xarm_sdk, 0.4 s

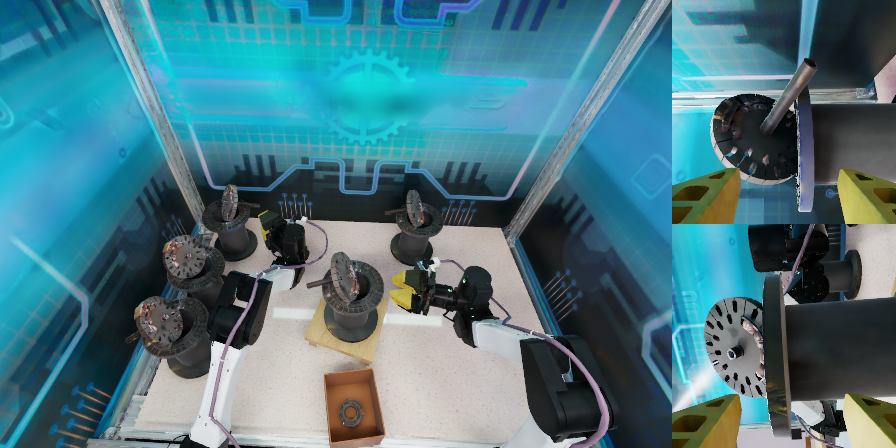R 363 -90 218, 17 99 -1, -5 0 -100, 50. L 604 298 173, 68 73 1, -2 3 -100, 53. Camera -59 43 895, 68 3 -73, 5 -100 1
right.set_servo_cartesian([362.8, -90.5, 217.5, -90.7, 2.8, -9.7])
right.set_gripper_position(457)
left.set_servo_cartesian([603.8, 297.7, 172.9, -89.6, 2.2, -43.2])
left.set_gripper_position(482)

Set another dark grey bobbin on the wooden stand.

right.set_servo_cartesian([364.6, -91.5, 220.3, -90.5, 1.9, -10.1])
right.set_gripper_position(460)
left.set_servo_cartesian([614.6, 316.4, 158.6, -90.3, 1.1, -36.3])
left.set_gripper_position(491)
